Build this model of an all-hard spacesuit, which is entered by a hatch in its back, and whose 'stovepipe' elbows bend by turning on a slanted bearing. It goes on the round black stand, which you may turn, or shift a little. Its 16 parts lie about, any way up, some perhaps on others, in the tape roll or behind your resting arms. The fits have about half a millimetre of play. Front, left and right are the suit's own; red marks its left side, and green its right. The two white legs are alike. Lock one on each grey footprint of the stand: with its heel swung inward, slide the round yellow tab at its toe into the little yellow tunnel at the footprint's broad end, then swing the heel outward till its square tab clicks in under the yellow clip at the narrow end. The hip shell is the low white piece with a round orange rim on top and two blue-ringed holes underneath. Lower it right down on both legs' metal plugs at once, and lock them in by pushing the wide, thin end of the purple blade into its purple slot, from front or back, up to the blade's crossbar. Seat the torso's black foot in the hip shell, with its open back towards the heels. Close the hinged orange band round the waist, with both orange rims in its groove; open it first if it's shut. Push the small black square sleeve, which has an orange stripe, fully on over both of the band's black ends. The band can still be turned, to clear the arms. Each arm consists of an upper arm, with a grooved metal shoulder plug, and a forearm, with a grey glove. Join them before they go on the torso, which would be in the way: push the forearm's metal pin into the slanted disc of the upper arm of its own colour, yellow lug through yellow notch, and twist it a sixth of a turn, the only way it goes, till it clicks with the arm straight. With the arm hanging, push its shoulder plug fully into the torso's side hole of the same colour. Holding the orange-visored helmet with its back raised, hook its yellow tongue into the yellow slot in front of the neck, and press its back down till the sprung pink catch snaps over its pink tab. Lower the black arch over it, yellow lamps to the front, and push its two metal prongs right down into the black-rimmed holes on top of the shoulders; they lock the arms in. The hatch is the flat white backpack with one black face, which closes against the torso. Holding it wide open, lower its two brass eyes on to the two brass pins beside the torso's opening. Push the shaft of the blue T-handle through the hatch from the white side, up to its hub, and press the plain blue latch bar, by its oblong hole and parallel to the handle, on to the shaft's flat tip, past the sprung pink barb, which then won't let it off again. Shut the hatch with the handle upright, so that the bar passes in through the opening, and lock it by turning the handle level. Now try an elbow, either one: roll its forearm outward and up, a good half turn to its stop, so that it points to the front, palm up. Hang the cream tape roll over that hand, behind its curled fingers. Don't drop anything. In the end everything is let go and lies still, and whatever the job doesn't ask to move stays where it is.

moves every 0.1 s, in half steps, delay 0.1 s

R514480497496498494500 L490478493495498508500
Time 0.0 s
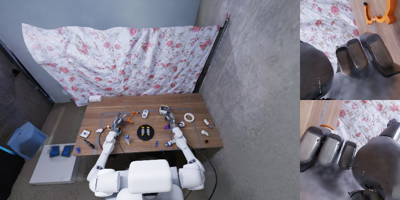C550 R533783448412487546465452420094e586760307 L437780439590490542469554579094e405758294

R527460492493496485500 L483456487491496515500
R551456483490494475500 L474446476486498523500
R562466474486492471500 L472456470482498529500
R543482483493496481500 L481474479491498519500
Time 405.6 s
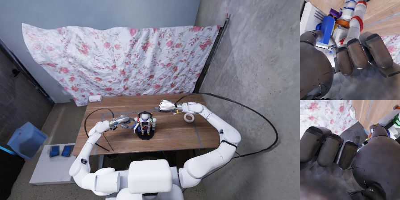C550 R517727419450576542574563475030e618683330 L465758392564572473539499592009e385738299

R544510533472522500500
R546510535472522500500
R546512533472522502500
R546512535472522502500
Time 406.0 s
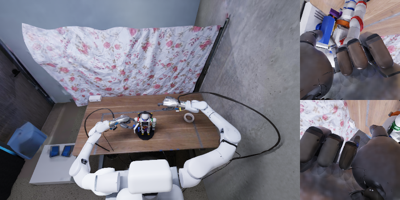C550 R526728425454583532566556451030e617683330 L465758392564572473539499592009e385738299

R546512537472522504500
R545510539474524504500
R543512539474524504500
R541512539474524506500
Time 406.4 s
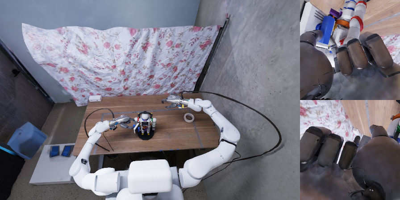C550 R535729433454586521552545428030e616683331 L465758392564572473539499592009e385738299

R541510539474524506500
R538508537476522506500
R522506524486514503500
R519506519486512503500
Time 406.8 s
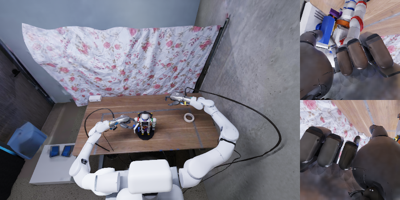C550 R541730439453587515541537416030e616683332 L465758392564572473539499592009e385738299

R519502519483514507500
R521502521486514505500
R513504513492510503500
R511502511494508504500
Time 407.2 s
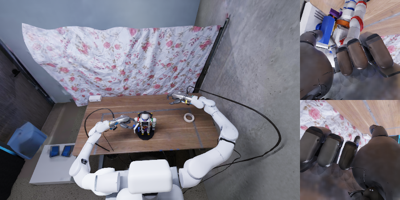C550 R544730442450586511531530410030e615683333 L465758392564572473539499592009e385738299

R511502509492508505500
R513504511490508505500
R513506511490510503500e498492504
R513506511490510503500e498490502
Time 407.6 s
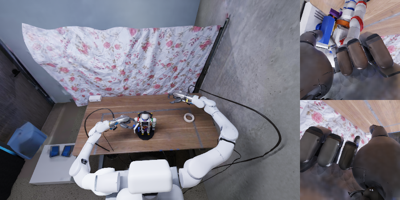C550 R546730444447584509524525406030e615683333 L465758392564572473539499592009e385738299

R508502505494504502500
hold
hold
hold
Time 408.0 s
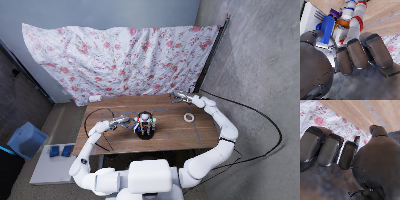C550 R547730445447584508522523405030e615682333 L465758392564572473539499592009e385738299

hold
L502500496499488492493
L507500492497478484493
L505506484493474481493
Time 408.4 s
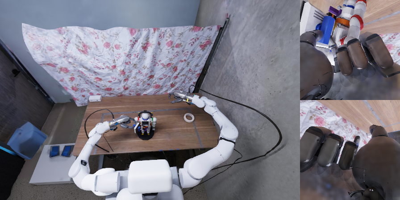C550 R547730445447584508522523405030e615682333 L466757392570568478532497595009e384738294

L505506484493474481493
L507506482493472481493
L507506482495472484493
L509506483497470488493
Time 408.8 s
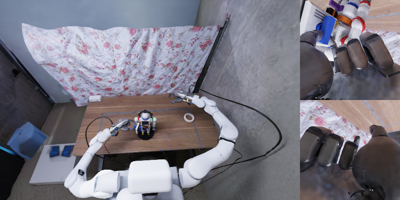C550 R547730445447584508522523405030e615682333 L468757389582556494509497600009e384740278

L511506483497468490493
L511506483497468490493
L511506483499468490493
L513504485498470494493
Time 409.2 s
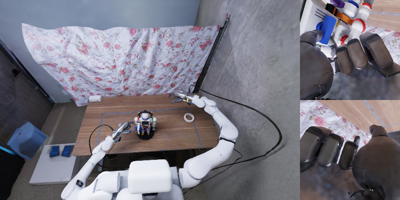C550 R547730445447584508523523405030e615682333 L470757387585551511489497599009e385741266

L515504487498470498493
L511504491498480500493
L511504491498480500493
L513502491498474500493
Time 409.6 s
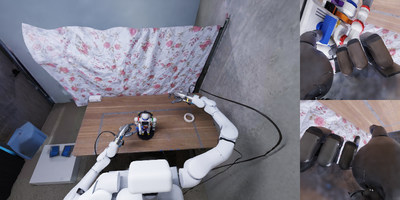C550 R547730445447584508523523405030e615682333 L472758386582551526472496596009e389744257

L513504491498480498493
L509504493498492498493
L504502496
hold
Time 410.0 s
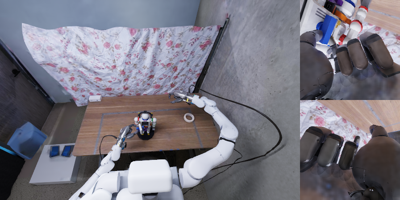C550 R547730445447584508523523405030e615682333 L473758385580551533463498593009e391745254

hold
hold
L500500498500500500514
L500500498500500500508
L496502498500500500518
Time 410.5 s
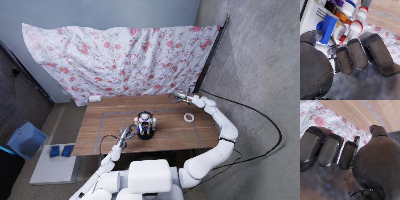C550 R547730445447584508523523405030e615682333 L474758385580551533463498593014e391745253

L490506495500500500515
L490506497500500500507
L492506501
L494502502
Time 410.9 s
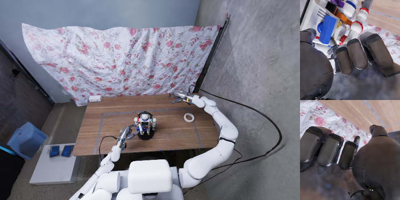C550 R547730445447584508523523405030e615682333 L473758384580550533463498593027e391745253

L496502502
L496502502
L496502502
L496502502
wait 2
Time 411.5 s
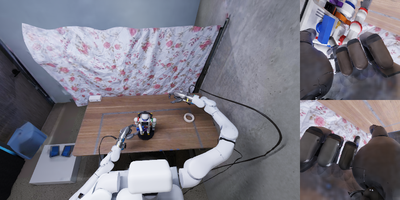C550 R547730445447584508523523405030e615682333 L472759384580550533463498593027e390743252

hold
L480478497494500502500
L460454493488502503500
L458454495479504509500
L464470500471504512500
L476482504467506512500
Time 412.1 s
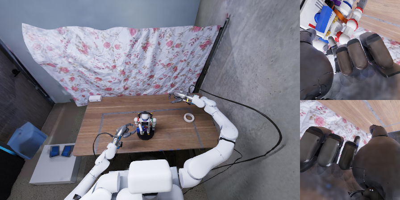C550 R547730445447584508523523405030e615682333 L465754383579558521465514593027e386738253

L485488509467506510500
L487488513469504508500
L489490513469504508500
L489490513468506506508
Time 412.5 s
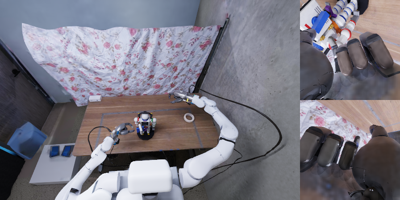C550 R547730445447584508523523405030e615682333 L463755383577564498468541586029e379732266

L489488515468506504508
L485488519468504504513
L487490519466502502511
L487490521466502500515
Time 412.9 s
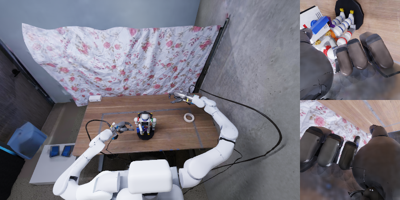C550 R547730445447584508523523405030e615682333 L461755384576562480471560575043e376726280

L487492521466504500511
L487496521464504498514
L489498521464504496511
L492502524464504494512
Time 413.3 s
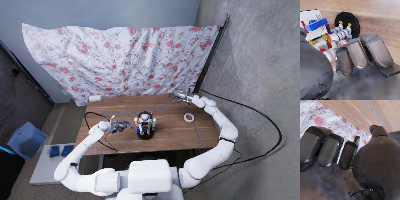C550 R547730445447584508523523405030e615682333 L459755386577552462475579556061e375719296

L494506524464504494508
L499508522465506490500
L501508520465508490500
L503512520463508487500
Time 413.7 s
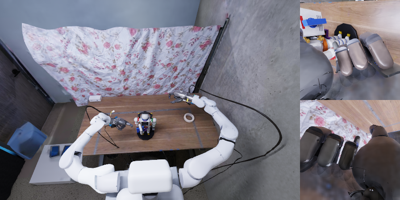C550 R547730445447584508523523405030e615682333 L458757390577535447482592535068e378716310

L505512520463508485500
L507514517465508486500
L509514513467510486500
L514512501477508490500e521478542
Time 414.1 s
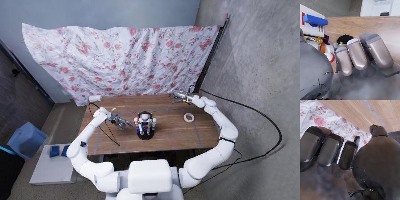C550 R547730445447584508523523405030e615682333 L459759392576511436494599511068e384714322

L517508493488504495500e507476520
L511506489494502500500
L511506489494502500500
L511504489494502498500
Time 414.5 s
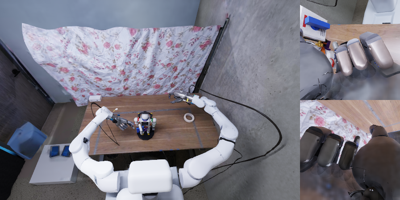C550 R547730445447584508523523405030e615682333 L461761391575505434497600504068e386712326

L515502489494504498500
L513504489494502498500e499484508
L513504489496502498500e498482506
L500506496
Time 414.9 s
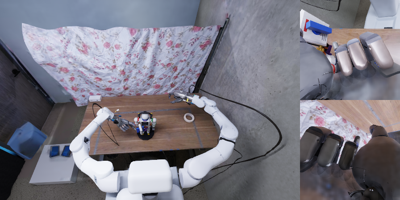C550 R547730445447584508523523405030e615682333 L464761388574501433500600501068e386711327

hold
hold
hold
L513500489490502495500
L523500480482502493500
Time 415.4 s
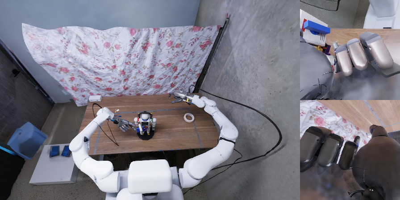C550 R547730445447584508523523405030e615682333 L465761388574499433501600499068e386710328

L525502480482502495500
L519502483490500497500
L517500487e496486502
L513500487e494482500
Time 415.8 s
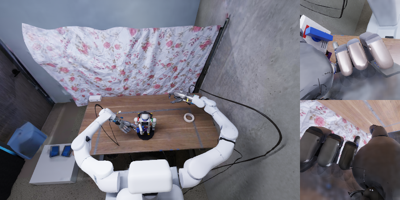C550 R547730445447584508523523405030e615682333 L470761384574490433504599491068e387711329

L505504490
L507502490
L509502489
L506502494500500500486
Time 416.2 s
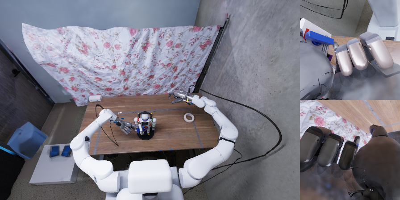C550 R547730445447584508523523405030e615682333 L471761382574491433504600491068e387709329

L506502502500500500486
L504500504500500500485e503488508
L502500502500500500491e501486508
L498502502500500502460
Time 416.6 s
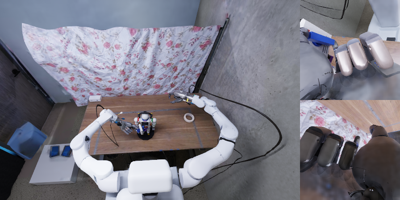C550 R547730445447584508523523405030e615682333 L472761382573491433504600491051e387709329

L498502502500500502460
L498502502500500500460
hold
hold
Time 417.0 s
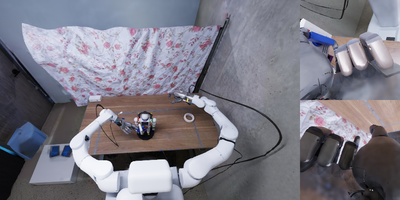C550 R547730445447584508523523405030e615682333 L472761383574491433504600491051e387708329

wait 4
L500500500510504505490
L498498502519508509490
L510496501516498507490
L524494500508486503490
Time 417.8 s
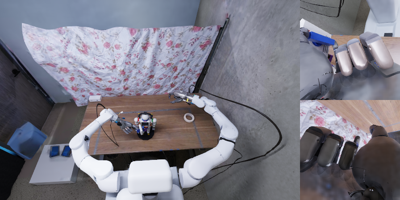C550 R547730445447584508523523405030e615682333 L473761382574499433500600499051e385708327

L526500496502478500490
L524500498502474500490
L520500499502470500490
L518500499502470500490
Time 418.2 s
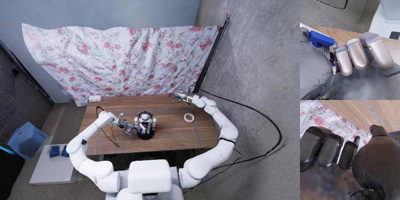C550 R547730445447584508523523405030e615682333 L479761382585499447501600499051e382710321

L516500501502470502490e475496458
L514500503502470502490e475490458
L512500503502470502490
L514500501502470500490
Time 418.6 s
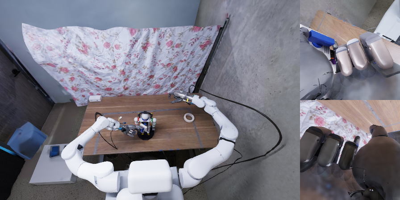C550 R547730445447584508523523405030e615682333 L482761383595499467500600499051e378710313

L514500503502470500490
L516500503502468500490
L516500505502468502490
L516500503502470500490
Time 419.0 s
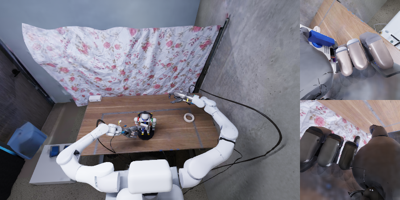C550 R547730445447584508523523405030e615682333 L486761385600500490500600500051e375710306

L512500503502474500490
L510500503500476500490
L510498505500476500490e501520484
L510498503500476500490e503524486
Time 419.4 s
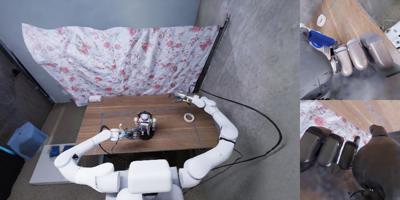C550 R547730445447584508523523405030e615682333 L488761387600501509499600501051e374711302

L510498503500478498490
L512498503500478498490
L512500503500476500490
L510500505500476500490
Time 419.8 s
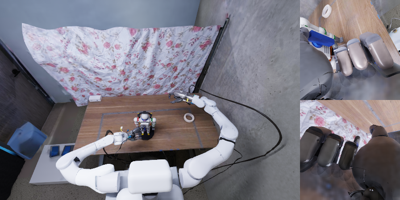C550 R547730445447584508523523405030e615682333 L489761388597501526499600501051e375715301

L506498504498486498490
L500500502
L496500504
L496500504
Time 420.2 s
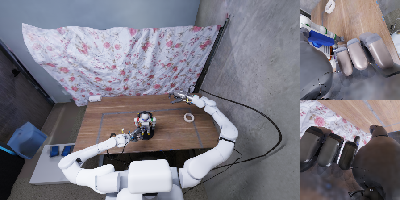C550 R547730445447584508523523405030e615682333 L490761388595500531500600500051e376718302

L496500504
L496500504
L496500504
L496500504
L494498502498506498490
L492496499494512494490
L490494503495504484490
L494496504498494474490
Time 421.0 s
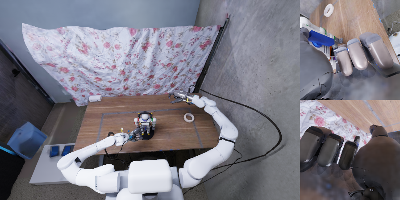C550 R547730445447584508523523405030e615682333 L490760388596495527506600497051e375716300

L496500502498490470490
L496502500496490470490
L496502500496490470490
L496502500496490470490
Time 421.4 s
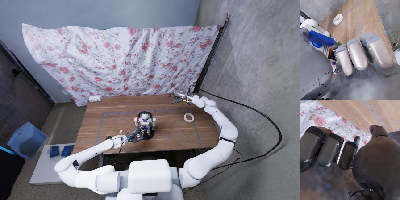C550 R547730445447584508523523405030e615682333 L490760388591474533528596497051e374716295

L496504500496492468490
L496504500496494468490e506528476
L494504500494494468490e508532476
L494502502494492468490
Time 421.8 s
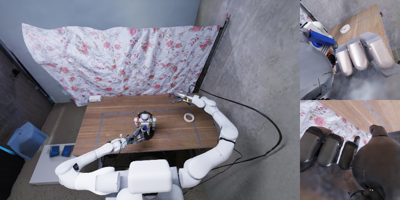C550 R547730445447584508523523405030e615682333 L490760388581455538550586496051e374720291

L496502502494492470490
L496502502494494468490
L496502502496496468490
L498504500496496468490
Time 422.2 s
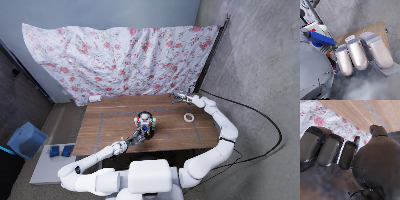C550 R547730445447584508523523405030e615682333 L489759388567439542568573497051e376726289

L498504500496498468490e521546487
L498504500498498468490e523548488
L494502504498498466490
L496502504498500466490
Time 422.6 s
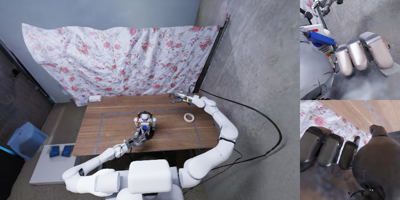C550 R547730445447584508523523405030e615682333 L489759388551425543584555496051e381735287

L496502504498500468490
L496502502498498468490
L496504502498498466490
L498504502498500466490
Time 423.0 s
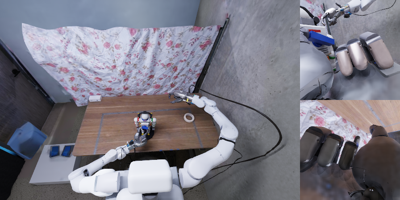C550 R547730445447584508523523405030e615682333 L488759388531415543594533496051e386743288

L498504504498500468490
L498502506498498468490
L498502504498498468490
L498502504498500468490
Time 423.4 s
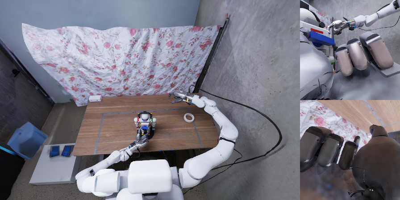C550 R547730445447584508523523405030e615682333 L488760388511411544599510496051e393750289

L498502504499500480490
L500502504
L498502504
hold
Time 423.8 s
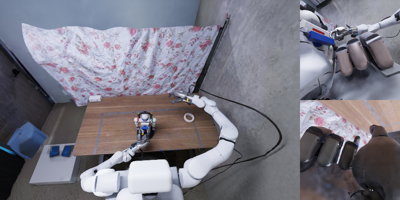C550 R547730445447584508523523405030e615682333 L488760388503410544600501496051e397753290

hold
hold
hold
L500500502500500500514
L500500500500500500508
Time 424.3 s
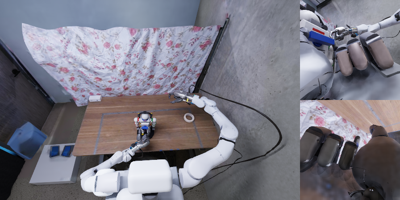C550 R547730445447584508523523405030e615682333 L488760388503410544600501496051e397753290

L498498498500500500520
L496492496500500500516
L498492494500500500507
L500492496
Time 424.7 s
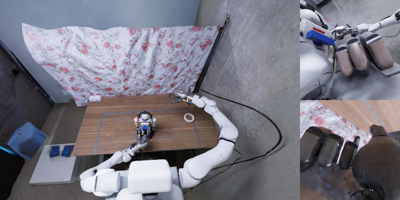C550 R547730445447584508523523405030e615682333 L487760388503411545600502496068e397753290

L500492498
L498494500
L498494500
L498494500
L498496498
